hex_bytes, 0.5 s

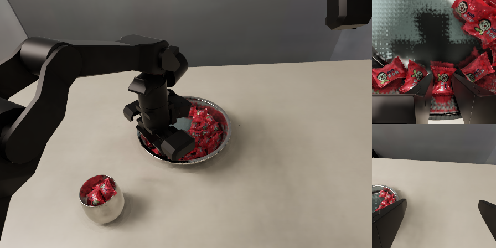R 262 155 381, -8 63 77, 99 1 10, 86. L -73 445 373, -1 100 -1, 67 0 -75, 20. Camera 464, -2 70 71, 100 3 0

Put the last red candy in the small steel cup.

8008008008008008000007F48046E9800800800D15
